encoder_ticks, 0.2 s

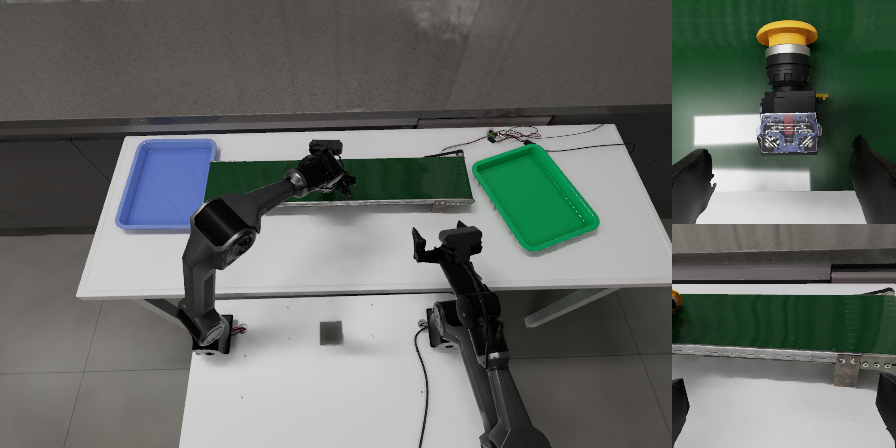R joints 7 13 -6 9 19 -5, 183 -251 182, 94 15 -32, 14 -99 -5, 100. L joints -45 113 -87 20 54 -54, 356 2 117, 40 2 -92, -3 -100 -4, 69. Camera -189 -20 946, 46 0 -89, -3 -100 -1
2133,2190,1976,2152,2260,1993,100,1535,3335,1058,2277,2661,1432,69

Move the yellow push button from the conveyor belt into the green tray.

2189,2396,1777,2142,2354,2064,100,1543,3193,1158,2287,2671,1445,70
